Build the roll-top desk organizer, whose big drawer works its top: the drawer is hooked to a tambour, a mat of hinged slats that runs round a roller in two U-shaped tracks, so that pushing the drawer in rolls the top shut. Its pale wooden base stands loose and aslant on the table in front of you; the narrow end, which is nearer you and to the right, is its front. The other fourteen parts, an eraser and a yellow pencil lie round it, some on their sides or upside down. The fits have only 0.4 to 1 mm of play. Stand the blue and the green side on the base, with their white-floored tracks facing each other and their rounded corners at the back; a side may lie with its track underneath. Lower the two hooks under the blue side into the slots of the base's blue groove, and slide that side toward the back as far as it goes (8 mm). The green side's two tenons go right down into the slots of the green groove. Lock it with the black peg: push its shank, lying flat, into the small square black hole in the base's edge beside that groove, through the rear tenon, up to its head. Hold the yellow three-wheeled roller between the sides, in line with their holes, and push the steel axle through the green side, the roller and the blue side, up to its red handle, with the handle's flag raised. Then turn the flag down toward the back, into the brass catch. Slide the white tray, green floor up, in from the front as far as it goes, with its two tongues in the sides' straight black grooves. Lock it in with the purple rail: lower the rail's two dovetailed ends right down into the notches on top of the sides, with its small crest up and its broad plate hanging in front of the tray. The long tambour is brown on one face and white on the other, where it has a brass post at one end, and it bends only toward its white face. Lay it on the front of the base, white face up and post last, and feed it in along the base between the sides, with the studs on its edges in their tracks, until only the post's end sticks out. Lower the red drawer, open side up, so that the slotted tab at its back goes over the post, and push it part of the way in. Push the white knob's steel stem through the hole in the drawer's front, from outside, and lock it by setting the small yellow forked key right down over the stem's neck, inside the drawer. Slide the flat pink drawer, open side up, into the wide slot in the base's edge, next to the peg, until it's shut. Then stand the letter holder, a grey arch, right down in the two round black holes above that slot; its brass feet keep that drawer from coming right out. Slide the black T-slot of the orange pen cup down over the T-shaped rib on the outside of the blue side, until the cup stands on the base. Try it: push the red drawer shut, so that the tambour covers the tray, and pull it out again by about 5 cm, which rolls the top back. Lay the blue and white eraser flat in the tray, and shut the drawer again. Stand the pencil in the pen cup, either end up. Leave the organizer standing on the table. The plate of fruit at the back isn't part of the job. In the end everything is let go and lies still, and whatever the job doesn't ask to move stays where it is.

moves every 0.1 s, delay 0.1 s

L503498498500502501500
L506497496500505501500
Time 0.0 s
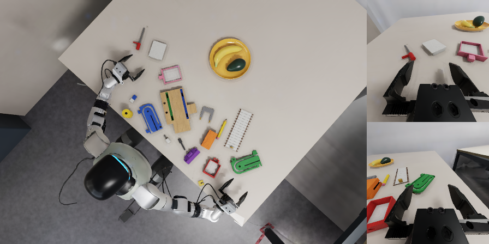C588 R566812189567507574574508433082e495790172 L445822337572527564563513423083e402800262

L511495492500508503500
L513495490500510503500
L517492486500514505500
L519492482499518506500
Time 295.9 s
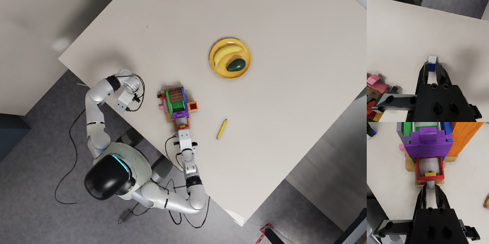C588 R501821254485571569599505516018e511765182 L439830290484597483421498561016e414768287

L502501499500500500486
L503490499
L503480499
L510467496499496499490
L515461494499491499490
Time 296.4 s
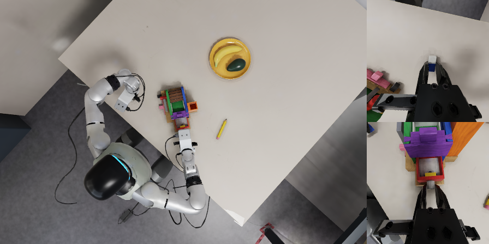C588 R501821254485571569599505516018e511765182 L440826291485598484420497560016e414765287

L528456489498484499490
L538454486498480499490
L541463485498481500490
L538472486498483500490e520479499
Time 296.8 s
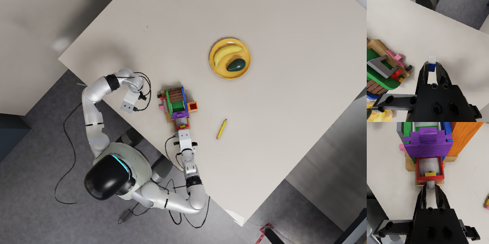C588 R501821254485571569599505516018e511765182 L452810288490598483409498542016e416756287

L537478488498485500490e523480498
L524485493498489500490
L525489492498489500490
L531485493499487499490
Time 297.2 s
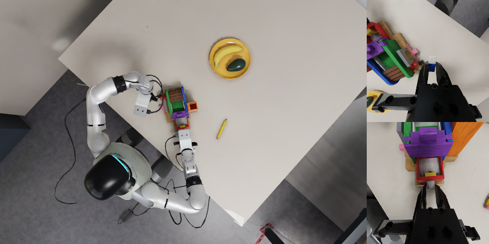C588 R501821254485571569599505516018e511765182 L461804285492598481405498531016e422751287

L540481491500486499490
L530485494500488499490
L531485495500488498490e521486492
L535484494500486497490e525486490
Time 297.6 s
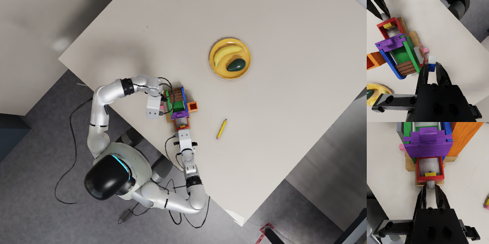C588 R501821254485571569599505516018e511765182 L473800283494598481401497516016e431749285

L541485492500484498490
L526491496500487499490
L527495497500487498490
L528499498501486498490
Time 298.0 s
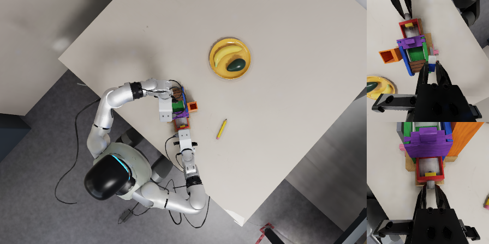C588 R501821254485571569599505516018e511765182 L483798281497598481400497502016e439747281

L531500496501486498490
L521499498500489498490
L514503500500491498490
L511506501500493498490
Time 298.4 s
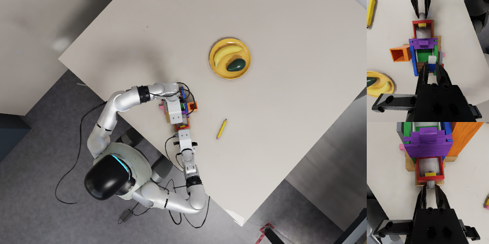C588 R501821254485571569599505516018e511765182 L491799279499598482401498490016e444748279

L511507499500494498490
L509506500501495498490e507498495
L507504501501496499490e506497495
L505502501501497499490
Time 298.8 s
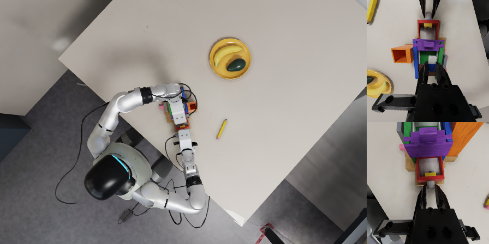C588 R501821254485571569599505516018e511765182 L493804279501598482401498483016e446750278

L506501501
L505502502
L504504501
L503502501
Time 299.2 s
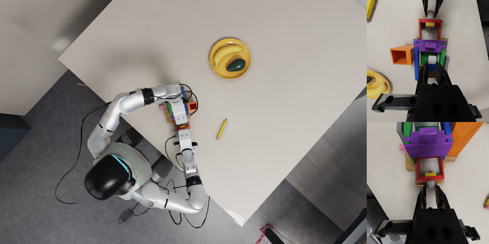C588 R501821254485571569599505516018e511765182 L494806279502598482402498482016e447750277

L503498502
L502497501
L502497501
L502497501
L502496502
L502496502
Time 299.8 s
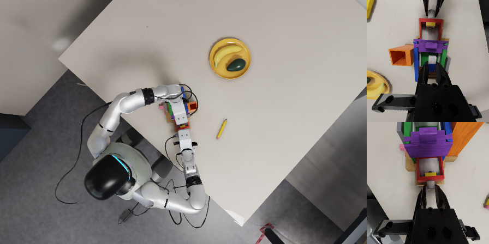C588 R501821254485571569599505516018e511765182 L494806279502598482402499482016e447751277

L502497501
L502498500
hold
hold
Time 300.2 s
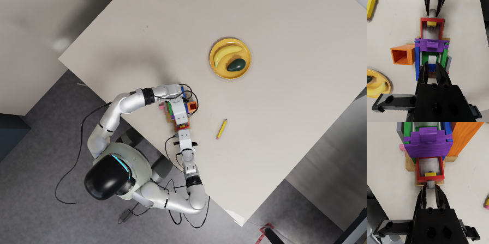C588 R501821254485571569599505516018e511765182 L495806279503598483402500482016e447751277

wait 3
L500503500
L500506500
L500507500499500500490
L500509500
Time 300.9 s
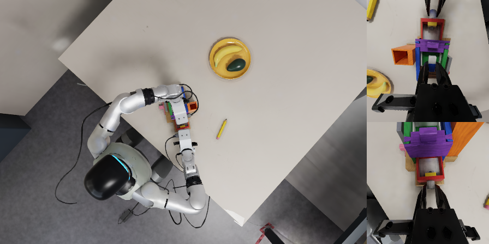C588 R501821254485571569599505516018e511765182 L495806279503598483402500482016e447751277

L499510500498500501490
L499509500
L499509500
L500509500499499500490
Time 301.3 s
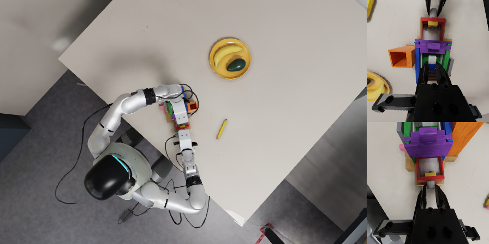C588 R501821254485571569599505516018e511765182 L495809279503598481402500482016e448753277

L499509500
L500510501499499500490
L499510500
L499509500499500500490
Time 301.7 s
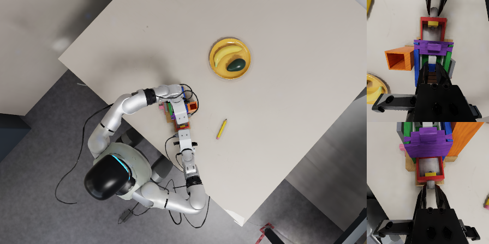C588 R501821254485571569599505516018e511765182 L495812279503598480402499481016e449755277

L499509501499500500490
L499510501498500501490
L500509500
L500508500
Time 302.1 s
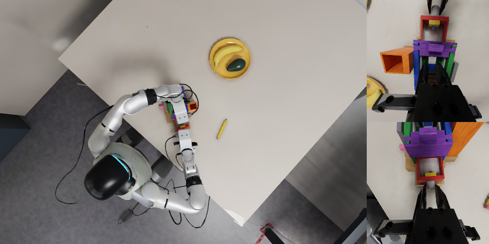C588 R501821254485571569599505516018e511765182 L496814279504598478402499481016e449757276

L499508501
L498508500
L498506501
L498504501
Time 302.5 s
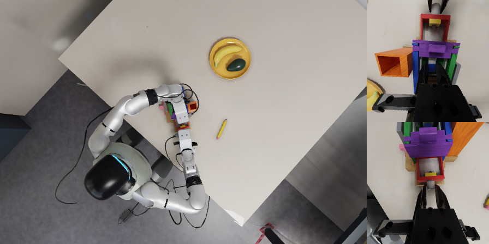C588 R501821254485571569599505516018e511765182 L496816279504597477402499481016e450759276

L498503501
L498503501
L498503500
L498503500
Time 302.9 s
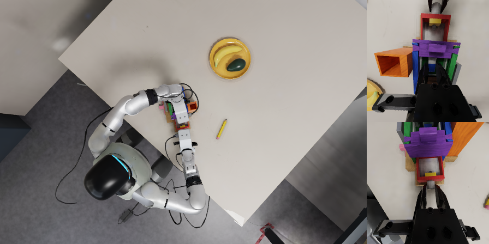C588 R501821254485571569599505516018e511765182 L496816279504597477402499481016e450759276

L498502500
hold
hold
hold
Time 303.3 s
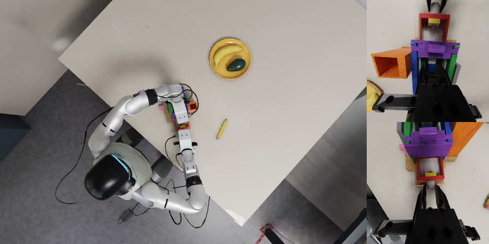C588 R501821254485571569599505516018e511765182 L495816278503597477402499481016e450759276

hold
L500500500499499500514
L500500500499500500508
L500500500499500500505
hold
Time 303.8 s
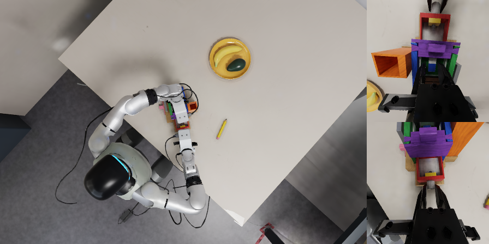C588 R501821254485571569599505516018e511765182 L496816279504597477402499481025e450759276

hold
hold
hold
L500492499
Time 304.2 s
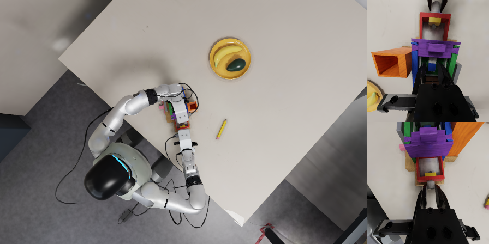C588 R501821254485571569599505516018e511765182 L496816279504597477402499481024e450759276

L500484499501501500500
L500474499
L501468499
L500470498
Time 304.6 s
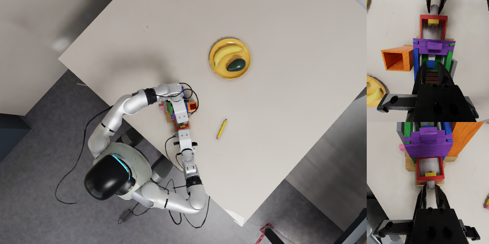C588 R501821254485571569599505516018e511765182 L495811279503598479402499482024e449756277

L501473497
L501483497
L501490497
L501495498
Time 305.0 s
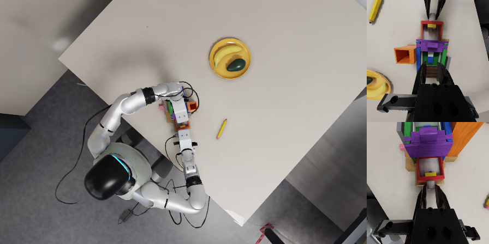C588 R501821254485571569599505516018e511765182 L495804279502598479402498482024e448752277

L501496499
L502496499
L502496499
L502497499
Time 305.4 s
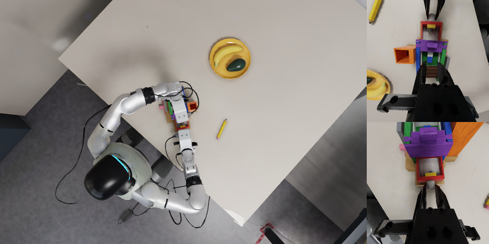C588 R501821254485571569599505516018e511765182 L495804279502598478402498482024e448751277

L501498499
hold
hold
hold
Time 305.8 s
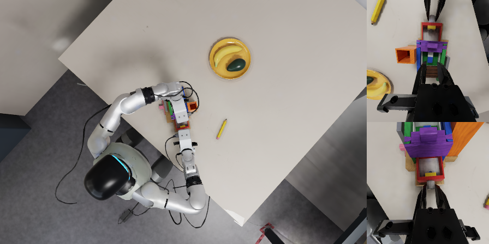C588 R501821254485571569599505516018e511765182 L495803279503597478402499482024e448751277

hold
L497498500499498499509
L494496499498496498509
R498500505499502500490 L486494498495492497515
R496499510498503500490 L481495496493490496510
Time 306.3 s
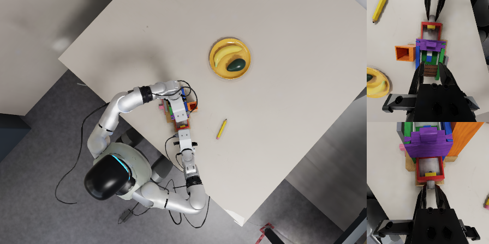C588 R501821254486571569599505515018e512765183 L493801279507597476403501477036e442748279

R495499515 L471496495492487495515
R496499517 L464499492491486495510
R500499512 L473502491493491497506
R501499511 L473505489493493497510
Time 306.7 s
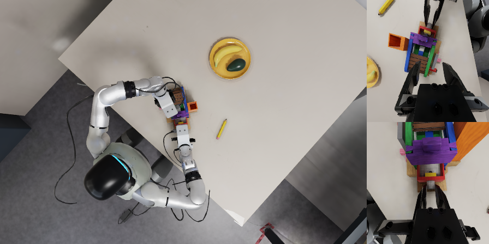C588 R499821259486572568599505514018e512766188 L482799280519593469409505459051e427744284

R501499512 L470504491493492496510
R500499513 L468503495493490496505
R500499512 L468506491493492497500
R500499512 L466507491493491496500
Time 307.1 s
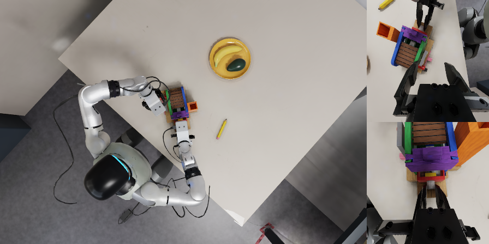C588 R498821262486572568599505514018e512767191 L473799279527590465414506450060e415744284

R500499512 L465507493493490496500
R501499510 L464509490493492497500
R501499508 L462511491493492497500
R501499506 L463511492493492497500
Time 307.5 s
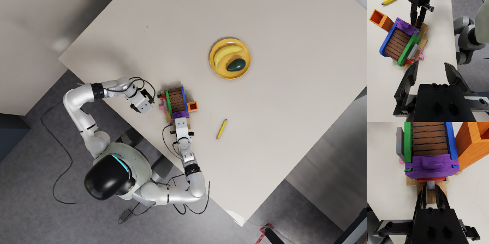C588 R498821266487572568599505514017e512768194 L461799278538585463423507437060e400746280

R501499504 L463513491493492497500
R501499503 L462514491492491496500
R500498503 L466513492493492497500
R500498503 L468513491493493497500
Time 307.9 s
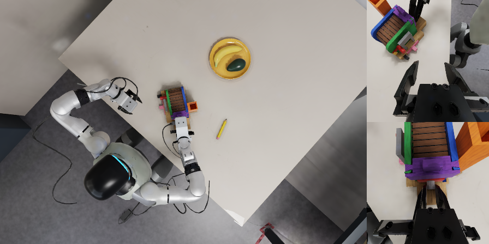C588 R498821266487572568599506514017e512768194 L447802278551578464436506423060e386749271

R500498503 L471514491493493497500
R501499503 L472514492493492497500
R501499503 L480511494494495499500
R500498503 L484510494495496499500e500495498
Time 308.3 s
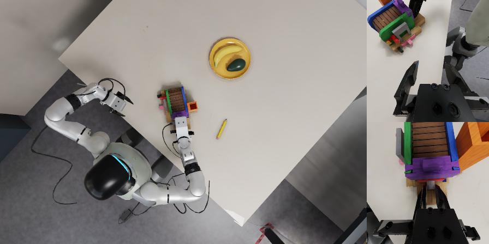C588 R498821266487573568599506514017e512768195 L439805277559572464444505418060e381750266

R500498503 L485511495495496500500e502494501
R500498503 L488508496496496498500
R501499503 L493504499497496497500
R501499503 L491506496496497499500
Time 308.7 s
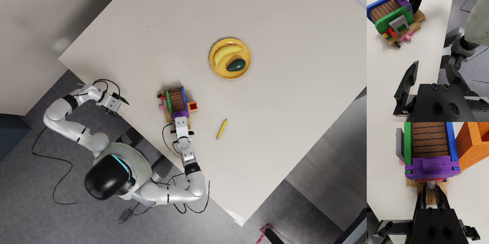C588 R498821266487573568599506514017e512768195 L435808276562570464447503415060e381749265

R501498503 L491507495496497500500
R500498503 L491508494496497500500
R500498503 L492507494495497500500
R500498503 L492507495495497500500e505496506
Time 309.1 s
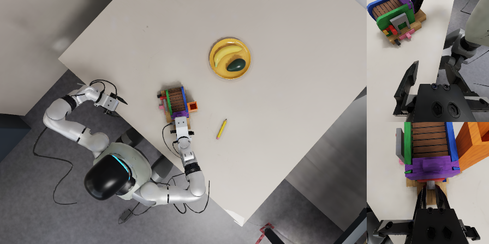C588 R498821266487573568599506514017e512768195 L433809276564568465450502414060e381749265

R501498503 L493507495496497500500e506495507
R501499503 L496504497
R501498503
R500498503 L499501498
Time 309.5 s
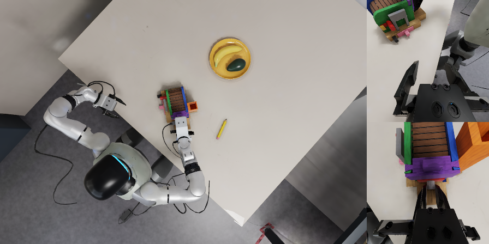C588 R498821266487573568599506514017e512768195 L432810276566567465452501412060e383748267

R500498503 L497502496
R501498503 L497503496
R501498503 L498502496
R501499503 L499501498
